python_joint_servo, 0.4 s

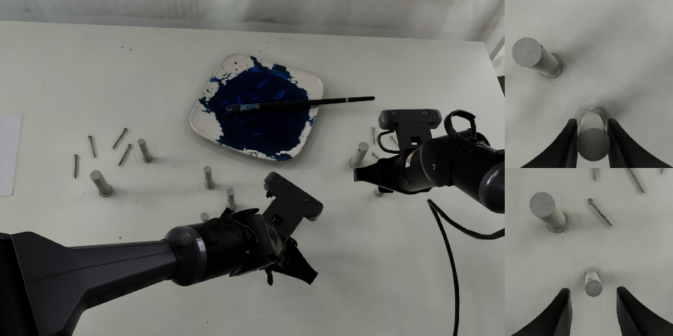R joints 3 94 -51 -6 32 14, 346 -247 79, 35 -1 -94, 3 -100 2, 32. L joints -62 108 -64 13 30 -37, 228 -46 62, 30 -23 -93, -60 -80 0, 19. Camera 4 0 716, 49 -1 -87, 2 -100 2
right.servo_j([0.057, 1.640, -0.895, -0.107, 0.551, 0.242])
right.gripper.move(0.032)
left.servo_j([-1.074, 1.893, -1.123, 0.224, 0.521, -0.645])
left.gripper.move(0.019)

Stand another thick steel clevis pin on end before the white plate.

right.servo_j([0.056, 1.689, -0.877, -0.123, 0.469, 0.259])
right.gripper.move(0.033)
left.servo_j([-1.075, 1.907, -1.110, 0.235, 0.496, -0.659])
left.gripper.move(0.006)
